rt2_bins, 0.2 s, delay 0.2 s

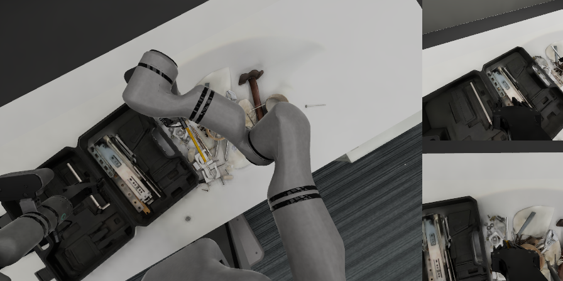R 387 -174 95, 0 0 -100, 0 -100 0, 9. L 341 132 135, 26 -11 -96, -37 -93 0, 38. Camera 246 -192 706, 6 -5 -100, -49 -87 1

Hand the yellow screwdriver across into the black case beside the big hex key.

0 127 127 127 127 128 128 255 129 127 128 127 128 128 103
